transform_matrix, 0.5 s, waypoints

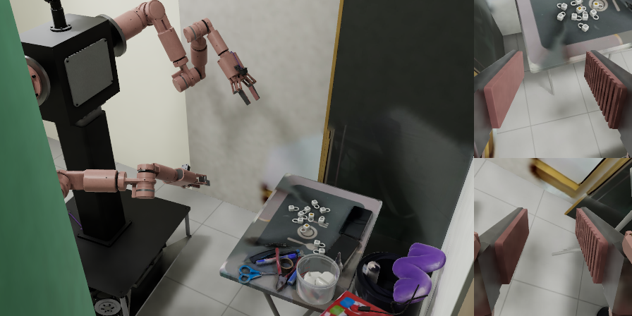R 483 28 86, 19 73 -65, 90 13 41, 35. L 566 311 317, 66 -23 -71, -33 -94 0, 45. Base. Camera 1118 -1165 1124, -32 76 -57, 92 38 0
right matrix: -0.383 0.905 0.187 0.483 0.666 0.130 0.735 0.028 0.640 0.406 -0.652 0.086; gripper: 0.035
left matrix: 0.672 -0.335 0.660 0.566 -0.242 -0.942 -0.232 0.311 0.700 -0.004 -0.714 0.317; gripper: 0.045
base: 0.000 0.000 0.000

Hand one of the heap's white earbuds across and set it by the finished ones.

right matrix: -0.382 0.905 0.188 0.483 0.666 0.129 0.734 0.028 0.640 0.406 -0.652 0.086; gripper: 0.036
left matrix: 0.670 -0.335 0.662 0.566 -0.241 -0.942 -0.232 0.311 0.702 -0.004 -0.712 0.317; gripper: 0.046
base: 0.024 -0.001 0.000
